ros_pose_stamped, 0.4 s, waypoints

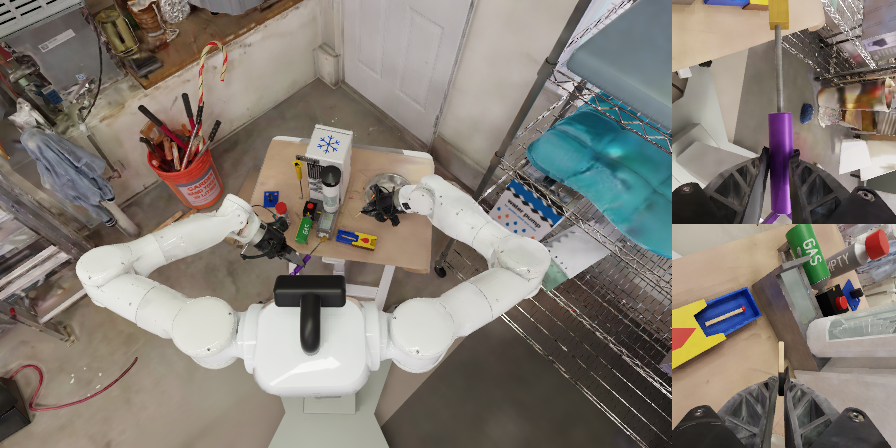R 454 -123 104, 18 63 -75, 58 55 61, 2. L 258 67 128, -28 -70 -65, -41 -53 74, 16. Camera -152 -43 1199, 45 0 -89, 2 -100 0
right_pose: {position: {x: 0.4537, y: -0.1228, z: 0.1039}, orientation: {x: -0.319, y: -0.879, z: -0.352, w: 0.023}}
right_gripper: {position: 0.0016}
left_pose: {position: {x: 0.2583, y: 0.0671, z: 0.1276}, orientation: {x: 0.873, y: -0.253, z: -0.041, w: 0.415}}
left_gripper: {position: 0.0159}

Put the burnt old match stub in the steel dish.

right_pose: {position: {x: 0.5182, y: -0.2219, z: 0.0789}, orientation: {x: -0.430, y: -0.846, z: -0.312, w: -0.048}}
right_gripper: {position: 0.0000}
left_gripper: {position: 0.0000}
